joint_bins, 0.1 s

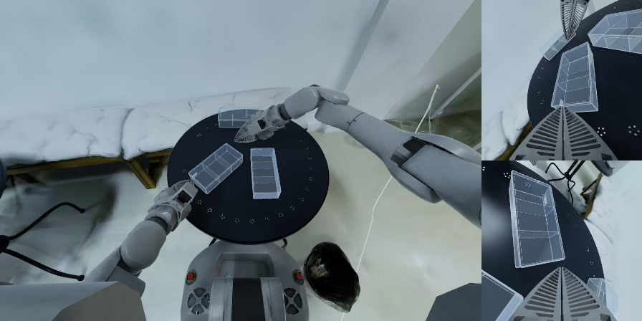R joints -7 -29 -53 -67 -22 24 52, 600 34 89, 20 64 -74, 67 47 58, 0. L joints 100 25 9 -141 28 37 -6, 393 201 80, 81 -8 -58, -45 -71 -54, 0. Base. Head 0 54. Camera 48 24 685, 59 0 -80, 0 -100 1

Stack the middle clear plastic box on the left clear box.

128 128 128 128 127 128 128 0 128 128 128 128 128 128 128 0 128 128 128 128 128
